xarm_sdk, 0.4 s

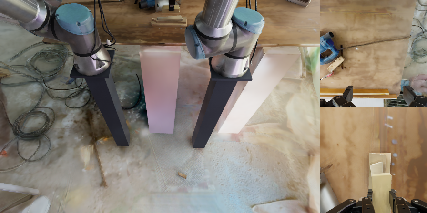R 284 -42 90, 0 0 -100, -100 -3 0, 31. L 375 350 406, 45 0 -89, 0 100 0, 88. Camera -616 -16 607, 55 2 -84, 3 -100 0
right.set_servo_cartesian([284.3, -42.0, 89.9, -179.9, 0.0, -88.5])
right.set_gripper_position(303)
left.set_servo_cartesian([374.6, 350.2, 406.1, 179.8, 27.0, -180.0])
left.set_gripper_position(850)

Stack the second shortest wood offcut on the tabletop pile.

right.set_servo_cartesian([284.6, -42.2, 71.8, -179.9, 0.0, -88.4])
right.set_gripper_position(0)
